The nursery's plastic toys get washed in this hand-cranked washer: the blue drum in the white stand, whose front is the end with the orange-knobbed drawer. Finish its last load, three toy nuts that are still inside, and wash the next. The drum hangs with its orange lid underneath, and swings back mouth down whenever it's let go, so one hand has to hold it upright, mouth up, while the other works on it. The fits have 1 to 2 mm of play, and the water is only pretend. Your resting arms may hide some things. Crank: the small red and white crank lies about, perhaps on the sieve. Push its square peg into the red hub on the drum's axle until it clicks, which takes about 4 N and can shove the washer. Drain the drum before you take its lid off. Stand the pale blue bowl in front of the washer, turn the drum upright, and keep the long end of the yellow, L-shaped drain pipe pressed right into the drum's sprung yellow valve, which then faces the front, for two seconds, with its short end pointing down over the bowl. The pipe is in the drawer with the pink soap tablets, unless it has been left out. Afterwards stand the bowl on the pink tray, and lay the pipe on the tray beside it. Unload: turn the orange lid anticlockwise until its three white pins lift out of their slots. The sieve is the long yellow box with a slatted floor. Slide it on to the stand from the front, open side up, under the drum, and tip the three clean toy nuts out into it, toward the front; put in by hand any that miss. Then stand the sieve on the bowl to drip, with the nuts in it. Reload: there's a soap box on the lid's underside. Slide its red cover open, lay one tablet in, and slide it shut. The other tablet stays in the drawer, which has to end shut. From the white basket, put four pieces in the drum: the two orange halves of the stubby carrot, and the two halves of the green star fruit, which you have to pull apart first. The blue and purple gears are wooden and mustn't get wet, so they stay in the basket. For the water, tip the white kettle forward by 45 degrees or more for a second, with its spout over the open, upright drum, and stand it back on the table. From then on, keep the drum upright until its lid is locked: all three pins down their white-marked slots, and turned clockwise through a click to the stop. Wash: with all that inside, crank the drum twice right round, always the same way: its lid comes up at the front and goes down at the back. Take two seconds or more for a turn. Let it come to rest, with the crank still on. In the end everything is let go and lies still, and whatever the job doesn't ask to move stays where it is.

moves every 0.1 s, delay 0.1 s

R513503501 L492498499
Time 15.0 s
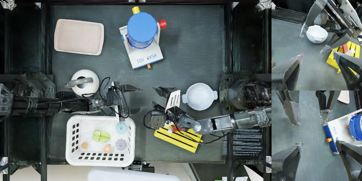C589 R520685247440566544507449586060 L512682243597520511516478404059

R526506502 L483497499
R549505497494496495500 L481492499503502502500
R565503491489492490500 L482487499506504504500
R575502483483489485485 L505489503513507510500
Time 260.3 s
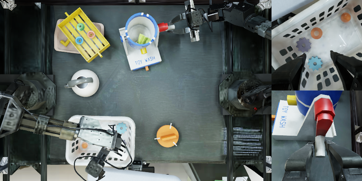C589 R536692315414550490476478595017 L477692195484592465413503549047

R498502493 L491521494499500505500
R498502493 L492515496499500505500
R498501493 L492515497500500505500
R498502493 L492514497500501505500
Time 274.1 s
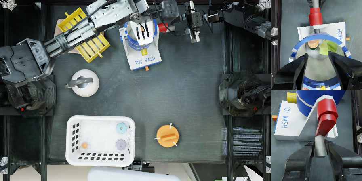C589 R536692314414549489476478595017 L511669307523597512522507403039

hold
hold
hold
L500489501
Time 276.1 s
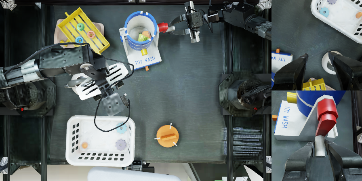C589 R536692314414549489476478595017 L481659243510592461408493461039

L465530435492543502500
L466538437491543502500
L466544440492542502500
L466554442492542503500
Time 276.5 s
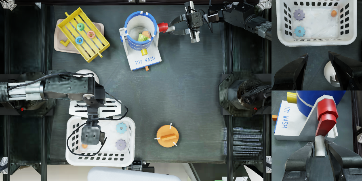C589 R536692314414549489476478595017 L470668222490588454401496513039

L467560443493542503500
L468561449494537503500
L469559454495533504500
L470555461496528505500
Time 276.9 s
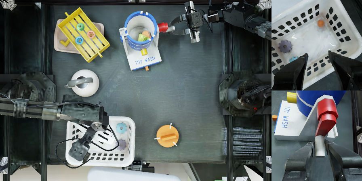C589 R536692314414549489476478595017 L462686204471586457418500557039

L471552466496525504500
L474543477498515504500
L479534485499507504500
L484523493500502505500
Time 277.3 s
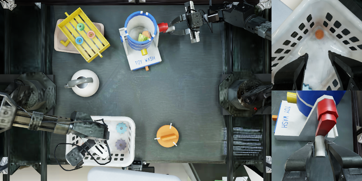C589 R536692314414550489476478595017 L457698195463585462431503573039

L487514497500501505500
L488510498500502505500
L489509499500502505500
L489509499501502505500
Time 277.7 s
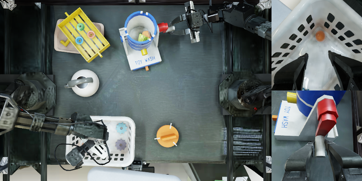C589 R536692314414550489476478595017 L456700195463584461431503572039

L490509499501501505500
L492506499500501503500
L494504500
L497502500
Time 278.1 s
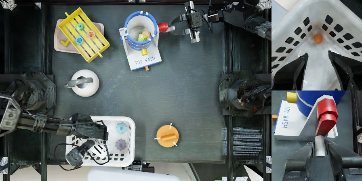C589 R536692314414550489476478595017 L454702194460583462432500573039

L499501501
hold
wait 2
L496507496500500501500
L491514493
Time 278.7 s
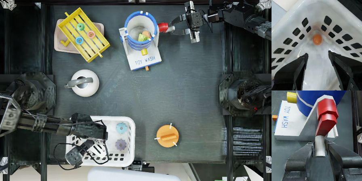C589 R536693314414550489476478595017 L453703194459583462432500573039

L487521490499501501500
L487524489
L487523489
L488521490
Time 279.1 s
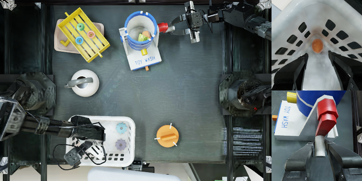C589 R536693314414550489476478595017 L449710190458582462432500574039

L492515492
L495510495
L497505498
hold
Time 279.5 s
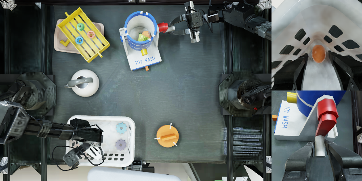C589 R536693314414550489476478595017 L447715188458582462432500574039

L499500501
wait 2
L500499500
L501499500500500501461
L501499500500500500461
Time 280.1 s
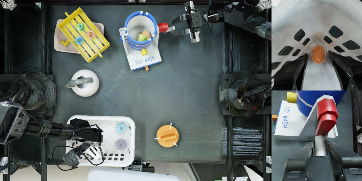C589 R536693314414550489476478595017 L446715188458582462432500574028

L501499500500500500473
L501499500500500500473
R499501498 L502499500500499500473
hold
L502499500
L502500500
hold
L504492503
L507484505
L513466510500498499490
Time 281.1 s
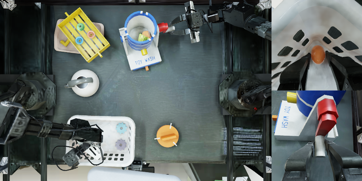C589 R536693314414550489475478594017 L446713189456582462433498574028

L518452514500496499490
L523440520501487499490
L525435525503479499490
L527433534505472499490
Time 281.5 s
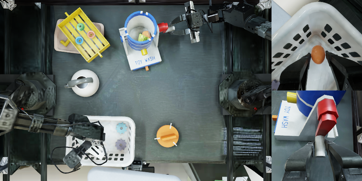C589 R536693314414550489475478594017 L453696195461582458422496563028

L528433539506468500490
L529436545506464500490
L529438549506462499490
L530444553507461499490
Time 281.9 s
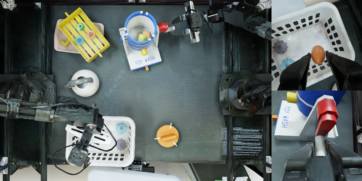C589 R536693314414550489475478594017 L462674210479585452403490523028

L532448556507460499490
L534458560507460499490
L535465562508460500490
L536474565508459500490
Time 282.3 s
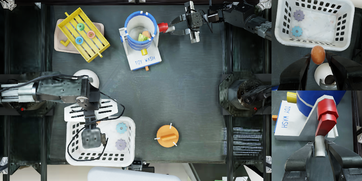C589 R536693314414550489475478594017 L473659231501590456405488472028

L537482567508459500490
L538490568508459500490
L539492570508459500490
L540493572509459500490
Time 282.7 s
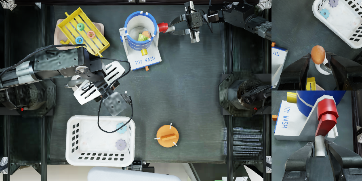C589 R536693314414550489475478594017 L485655254518594470432490428028

L540493573509460500490
L540493575509461500490
L540493575509461500490
L539494575509463500490
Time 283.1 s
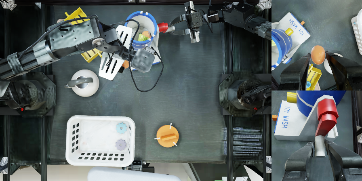C589 R536693314414550489475478594017 L498654279525596490476496403028

L537495574508465500490
L531501564507472499490
L526507555507477499490
L517516537505484499490
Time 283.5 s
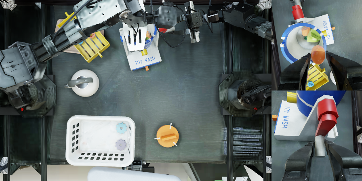C589 R536693314414550489475478594017 L509656302523597507513504401028

L510522522504490499490
L506522511503495498490
L503525505502498499490
L500516503
